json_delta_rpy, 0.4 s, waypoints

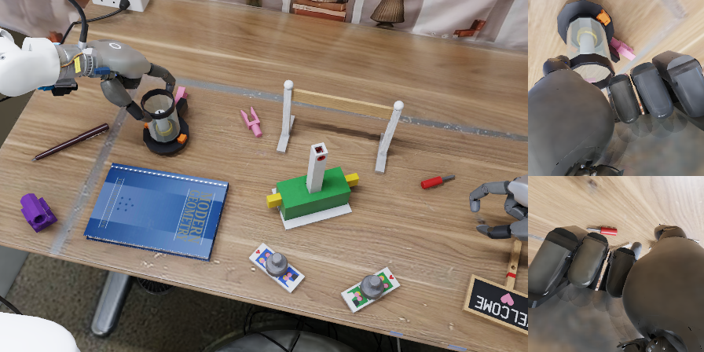R 496 -222 100, -9 50 -86, -97 -25 -5, 25, tips -43 -147 234, -40 -178 233, -11 -138 135, 9 -142 131, 21 -151 119. L 603 396 122, -6 -17 -98, 99 -17 -3, 61, tips -61 138 231, -64 214 230, -18 148 133, 0 151 127, 13 162 117. Camera 28 57 903, 51 11 -86, 20 -98 0

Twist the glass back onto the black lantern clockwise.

{"right": {"position": {"x": 0.1, "y": 0.2, "z": 0.1}, "rotation": {"roll": -0.1, "pitch": 0.0, "yaw": -0.1}, "grip": 0.30, "thumb": {"thumb_x": 0.3, "thumb_y": -0.6, "thumb_z": -0.2}, "index": {"index_x": 0.2, "index_y": 0.6, "index_z": -0.2}, "middle": {"middle_x": 0.0, "middle_y": 0.1, "middle_z": 0.1}}, "left": {"position": {"x": 24.9, "y": 22.0, "z": 30.0}, "rotation": {"roll": -0.6, "pitch": -0.5, "yaw": 12.3}, "grip": 0.19, "thumb": {"thumb_x": -0.3, "thumb_y": -0.8, "thumb_z": 0.1}, "index": {"index_x": 0.4, "index_y": -0.9, "index_z": 0.1}, "middle": {"middle_x": 0.0, "middle_y": -0.1, "middle_z": 0.1}}}
